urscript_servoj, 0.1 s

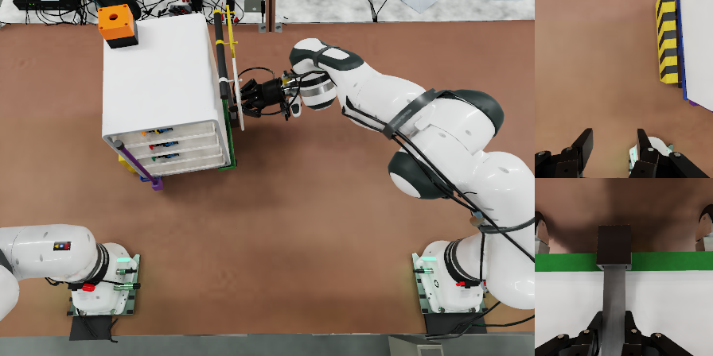R joints 60 46 -23 -92 113 119 50, 487 133 162, -9 93 -36, -99 -11 -2, 25. L joints 2 -41 12 -125 9 84 11, 298 654 476, -1 0 -100, 3 -100 0, 50. Camera -98 20 1039, 36 0 -93, -1 -100 -1
servoj([1.0523, 0.7946, -0.4017, -1.6091, 1.9651, 2.0823, 0.8713]) # right
rq_move(184) # right
servoj([0.0337, -0.7109, 0.2020, -2.1868, 0.1502, 1.4727, 0.1933]) # left
rq_move(113) # left

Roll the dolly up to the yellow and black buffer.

servoj([1.0630, 0.7752, -0.3918, -1.6435, 1.9692, 2.0691, 0.8620]) # right
rq_move(254) # right
rq_move(112) # left
